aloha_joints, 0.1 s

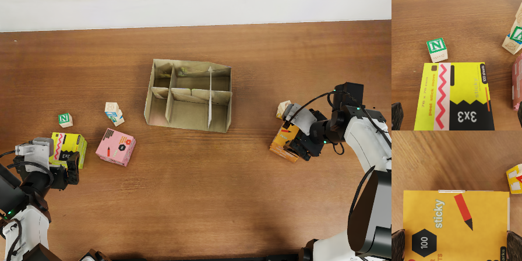R joints -14 96 60 -43 -25 -66, 330 -251 71, 24 37 -90, 82 -57 -1, 78. L joints 42 75 27 1 39 34, 292 374 95, 82 -10 -56, -12 -99 1, 100. Camera 32 33 899, 37 -2 -93, -3 -100 1
[0.739, 1.312, 0.471, 0.022, 0.684, 0.590, 0.99, -0.243, 1.676, 1.039, -0.744, -0.438, -1.152, 0.77]

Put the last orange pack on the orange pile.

[0.739, 1.312, 0.471, 0.022, 0.684, 0.590, 1.00, -0.243, 1.676, 1.038, -0.744, -0.441, -1.153, 0.67]
